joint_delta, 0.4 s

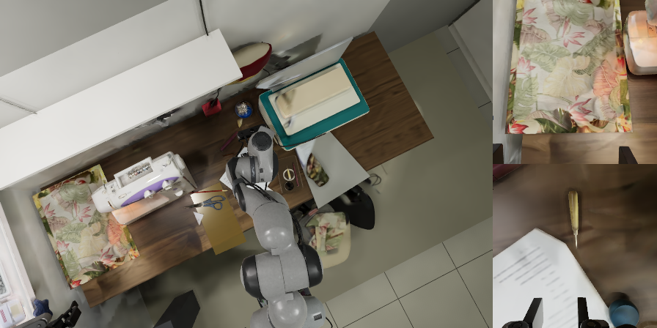R joints -10 26 -6 -116 7 143 -15, 585 -460 76, 2 2 -100, -10 -100 -2, 30. L joints 5 -63 6 -162 2 125 7, 344 358 383, 44 -1 -90, 0 -100 1, 88. Camera 422 -338 1489, 10 -5 -99, -41 -91 0

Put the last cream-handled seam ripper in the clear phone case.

R507570493606486452510501
